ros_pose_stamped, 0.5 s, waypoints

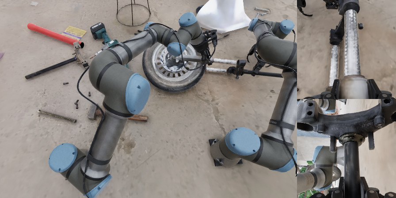R 420 -650 87, -74 66 -13, 15 -3 -99, 25. L 480 -369 165, -13 -56 -82, -97 23 1, 46. Camera -162 19 952, 47 -2 -88, -8 -100 -2
right_pose: {position: {x: 0.4199, y: -0.6503, z: 0.0867}, orientation: {x: -0.674, y: -0.335, z: 0.246, w: 0.611}}
right_gripper: {position: 0.0251}
left_pose: {position: {x: 0.4797, y: -0.3689, z: 0.1648}, orientation: {x: 0.594, y: -0.746, z: 0.186, w: 0.238}}
left_gripper: {position: 0.0456}

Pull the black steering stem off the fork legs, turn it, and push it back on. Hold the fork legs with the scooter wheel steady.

right_pose: {position: {x: 0.4268, y: -0.6231, z: 0.0833}, orientation: {x: -0.671, y: -0.333, z: 0.250, w: 0.613}}
right_gripper: {position: 0.0001}
left_gripper: {position: 0.0056}
